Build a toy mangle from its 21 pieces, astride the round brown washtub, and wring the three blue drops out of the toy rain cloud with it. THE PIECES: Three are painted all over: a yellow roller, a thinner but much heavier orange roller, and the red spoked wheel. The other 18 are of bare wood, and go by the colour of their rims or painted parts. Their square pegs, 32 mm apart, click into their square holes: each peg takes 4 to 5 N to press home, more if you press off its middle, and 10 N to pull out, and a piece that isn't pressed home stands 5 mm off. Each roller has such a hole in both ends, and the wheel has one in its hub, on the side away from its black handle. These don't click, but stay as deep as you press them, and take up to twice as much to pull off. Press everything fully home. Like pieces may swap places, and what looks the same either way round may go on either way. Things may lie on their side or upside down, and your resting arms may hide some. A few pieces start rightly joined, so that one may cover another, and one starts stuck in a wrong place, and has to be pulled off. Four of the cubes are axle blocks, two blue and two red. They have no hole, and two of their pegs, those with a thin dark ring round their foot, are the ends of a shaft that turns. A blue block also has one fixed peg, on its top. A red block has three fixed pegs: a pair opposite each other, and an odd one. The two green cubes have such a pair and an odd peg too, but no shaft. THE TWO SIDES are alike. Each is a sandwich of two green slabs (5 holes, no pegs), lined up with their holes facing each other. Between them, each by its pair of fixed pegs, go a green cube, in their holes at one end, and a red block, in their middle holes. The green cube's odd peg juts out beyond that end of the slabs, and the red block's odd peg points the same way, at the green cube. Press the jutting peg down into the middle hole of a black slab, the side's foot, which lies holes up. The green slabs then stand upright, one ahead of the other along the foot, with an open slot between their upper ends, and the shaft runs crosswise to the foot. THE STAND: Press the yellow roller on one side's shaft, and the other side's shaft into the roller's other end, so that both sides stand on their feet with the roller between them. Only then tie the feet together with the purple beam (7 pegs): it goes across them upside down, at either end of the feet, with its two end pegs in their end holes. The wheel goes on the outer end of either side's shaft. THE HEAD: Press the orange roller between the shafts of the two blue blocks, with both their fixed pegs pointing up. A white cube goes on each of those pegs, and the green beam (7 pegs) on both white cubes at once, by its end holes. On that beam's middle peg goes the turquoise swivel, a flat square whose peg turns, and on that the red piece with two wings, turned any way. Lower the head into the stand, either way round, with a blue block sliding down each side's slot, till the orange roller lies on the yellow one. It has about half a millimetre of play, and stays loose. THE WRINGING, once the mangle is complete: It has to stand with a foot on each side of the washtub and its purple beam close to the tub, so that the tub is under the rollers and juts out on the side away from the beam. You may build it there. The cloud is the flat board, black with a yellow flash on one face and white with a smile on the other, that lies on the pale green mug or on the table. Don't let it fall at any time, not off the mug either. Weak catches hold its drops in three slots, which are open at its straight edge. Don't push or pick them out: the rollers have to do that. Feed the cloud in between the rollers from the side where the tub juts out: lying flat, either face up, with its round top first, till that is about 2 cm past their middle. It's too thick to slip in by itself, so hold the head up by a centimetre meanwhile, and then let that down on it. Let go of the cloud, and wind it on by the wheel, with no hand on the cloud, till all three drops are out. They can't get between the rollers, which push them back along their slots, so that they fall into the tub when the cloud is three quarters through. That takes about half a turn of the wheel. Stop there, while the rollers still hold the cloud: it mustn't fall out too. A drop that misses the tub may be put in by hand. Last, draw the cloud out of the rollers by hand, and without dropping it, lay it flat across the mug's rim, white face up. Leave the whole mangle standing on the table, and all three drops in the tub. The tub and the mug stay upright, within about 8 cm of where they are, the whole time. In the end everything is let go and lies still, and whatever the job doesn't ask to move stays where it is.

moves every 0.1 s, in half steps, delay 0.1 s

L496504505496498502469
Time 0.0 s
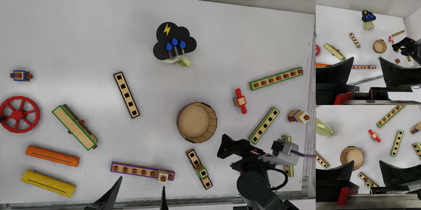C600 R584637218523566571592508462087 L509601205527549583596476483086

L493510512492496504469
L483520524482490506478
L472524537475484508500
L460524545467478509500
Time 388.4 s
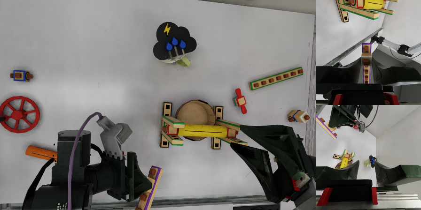C600 R555590227406530518495438578051 L513623197581558497558419507031

L504486493499500494490
L504486493499500494490
L504486493499500494490
R471504494505498504500 L497488500489488488490
R443506487511496509500 L488490508477476484490
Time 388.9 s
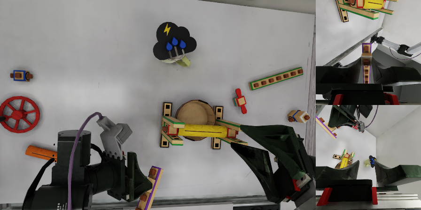C600 R555590228406530519496438578051 L513622197582557497557418507031

R426516480511494512500 L477498515466466482490
R420528471508492512500 L471506520461460481490
R429524473509494515500 L471512523460460480490
R436520474510496516500 L473518524459460477490
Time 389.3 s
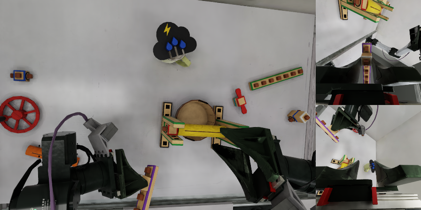C600 R545594226405526516496435576051 L510622198586551502549417527031

R440526469510496516500 L471526526458462476490
R441530465510496516500 L470532527458462476490
R445538460507498516500 L470540524459462474490
R449542458507498516500 L468546520460462473490
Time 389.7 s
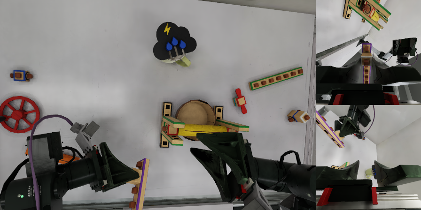C600 R536601222403520514497434575051 L505627201590544509533421552031

R454546455506498515500 L471556513462464474490
R459548456506498515500 L473564511465466474490
R464554452504500514500 L479564506474474478490
R467562452503500513500 L486560504483480483490
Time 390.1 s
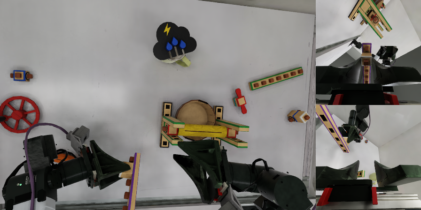C600 R529611215402515512499433575051 L501636201592536517513432572031

R476548463502500510500 L489540507492486491490
R479552465501500508500 L495528506498492493490
R482564465499500507500 L494520508501494496490
R485570465 L495516506498494496490
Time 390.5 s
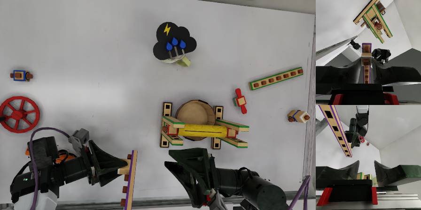C600 R526617209401510511501432573051 L500643201592533520506435576031

R486584457493500502500 L496516502498496496490
R487580456495502503500 L496512502498496496490
R490568458 L496510502498496496490
R489572457496502502500 L497506500497496497490
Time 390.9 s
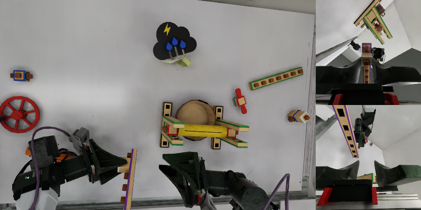C600 R524627203401509510502434575051 L500645201592533521506435576031

R489564463496502502500 L497504500497496497490
R491562464 L497502500495496496490
R493550471
R487538479
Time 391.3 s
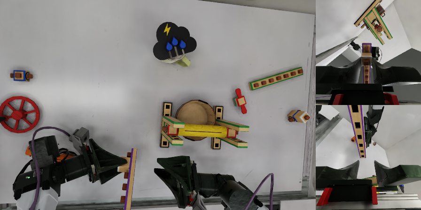C600 R522636198401508509502436576051 L500645201592533521505435576031

R480526486
R477528487
R477530487
R482518490
